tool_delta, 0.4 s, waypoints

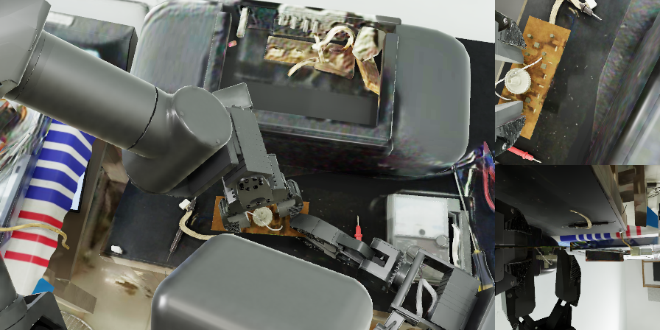R 80 934 242, -86 14 49, -12 -99 8, 3. L 26 927 252, 13 99 -8, 96 -11 25, 47. Camera 1016, 0 94 34, 100 0 0

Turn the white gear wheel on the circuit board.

R499496500501500499497 L502500500500501463502
